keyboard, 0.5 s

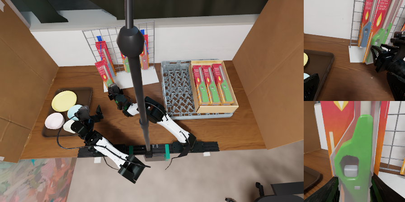R -299 833 598, -52 -11 85, 85 -1 52, 36. L -372 777 393, -10 13 99, 99 -12 11, 91. Camera 976, -1 87 49, 100 1 0

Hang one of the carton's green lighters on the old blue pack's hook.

R> a12 f4 w47 q1 x36
